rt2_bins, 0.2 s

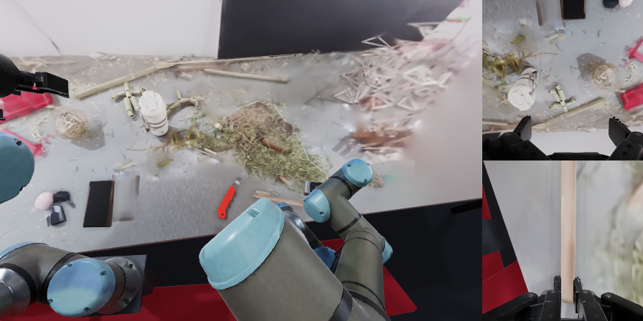R 222 -383 20, -1 -1 -100, 98 -22 -1, 15. L 379 354 425, 49 1 -87, 0 100 1, 88. Camera 3 0 858, 44 -13 -89, -6 -99 11

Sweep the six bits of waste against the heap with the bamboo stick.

0 135 127 128 128 128 123 254 128 128 128 128 128 128 0
